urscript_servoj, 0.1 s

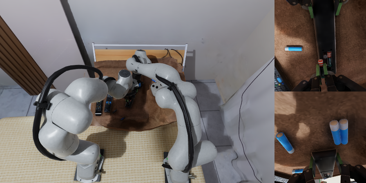R joints 17 47 10 -78 12 101 36, 535 25 14, -49 12 -86, -24 -97 0, 50. L joints -9 3 -20 -141 2 145 -16, 420 74 57, 0 0 -100, -23 -97 0, 9. Camera -121 -5 1112, 51 0 -86, 4 -100 2
servoj([0.3032, 0.8207, 0.1667, -1.3649, 0.2046, 1.7608, 0.6293]) # right
rq_move(110) # right
servoj([-0.1572, 0.0569, -0.3416, -2.4651, 0.0381, 2.5247, -0.2778]) # left
rq_move(228) # left

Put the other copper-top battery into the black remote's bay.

rq_move(227) # right
servoj([-0.1664, 0.0687, -0.3468, -2.4642, 0.0465, 2.5354, -0.2930]) # left
rq_move(254) # left
